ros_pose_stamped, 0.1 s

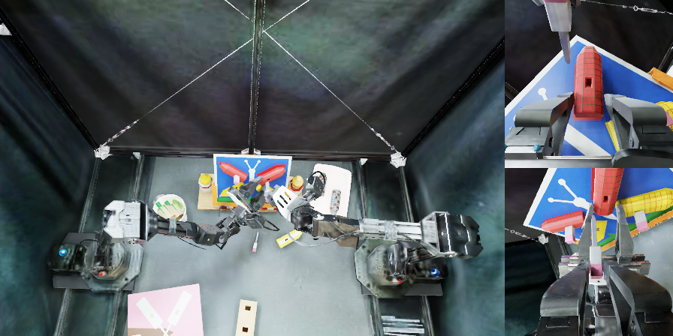R 156 -52 274, 60 48 -64, -34 -57 -75, 12. L 231 -37 203, 76 -64 12, -36 -56 -74, 31. Camera -217 18 1244, 43 -2 -90, 2 -100 3
right_pose: {position: {x: 0.1561, y: -0.0522, z: 0.2740}, orientation: {x: -0.855, y: 0.294, z: -0.229, w: 0.361}}
right_gripper: {position: 0.0117}
left_pose: {position: {x: 0.2307, y: -0.0366, z: 0.2031}, orientation: {x: -0.477, y: 0.463, z: -0.745, w: 0.054}}
left_gripper: {position: 0.0313}

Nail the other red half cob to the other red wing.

right_pose: {position: {x: 0.1621, y: -0.0540, z: 0.2643}, orientation: {x: -0.854, y: 0.297, z: -0.231, w: 0.359}}
right_gripper: {position: 0.0000}
left_pose: {position: {x: 0.2327, y: -0.0355, z: 0.2037}, orientation: {x: -0.479, y: 0.461, z: -0.745, w: 0.055}}
left_gripper: {position: 0.0000}
